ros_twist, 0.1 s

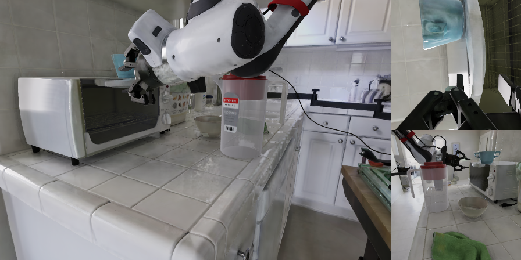R 727 142 201, 88 -43 -21, -18 10 -98, 49. Camera 394 609 215, 30 -92 -24, -95 -32 1

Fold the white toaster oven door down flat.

twist: {linear: {x: 0.068, y: -0.033, z: -0.011}, angular: {x: 0.00, y: 0.00, z: 0.00}}
gripper: {position: 0.049}
